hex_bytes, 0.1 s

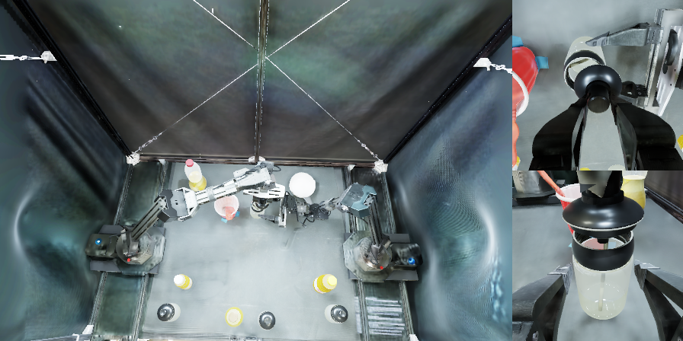R 45 1180 399, -99 12 11, 11 0 99, 62. L 45 1091 393, -1 100 -1, 99 1 -10, 22. Camera 1250, 2 90 44, 100 -2 0

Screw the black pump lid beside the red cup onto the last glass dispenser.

7FB7FD8018027FE80C50F7F7800803800800800FFF
